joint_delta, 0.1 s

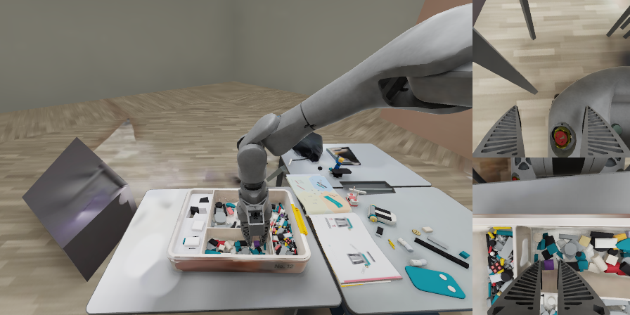R joints 65 -9 -136 -93 10 21 52, 446 -35 38, 1 -9 -100, -1 100 -9, 30. L joints 100 3 -5 -137 -2 66 -5, 204 265 -207, 35 0 -94, 0 -100 0, 119. Base. Camera 43 24 590, 86 1 -50, 2 -100 0

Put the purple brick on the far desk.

R499500500500497500498495 B500500500
